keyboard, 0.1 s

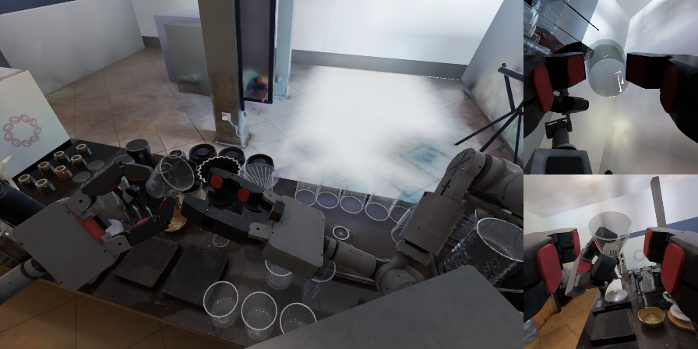R -131 405 389, -91 -28 30, 24 23 94, 106. L -233 402 412, 80 -35 49, -54 -77 34, 34. Base. Head -18 42. Camera 702, 0 67 74, 100 0 0

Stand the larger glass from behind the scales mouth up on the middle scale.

R> a14 r3 w5 x1 L> x10
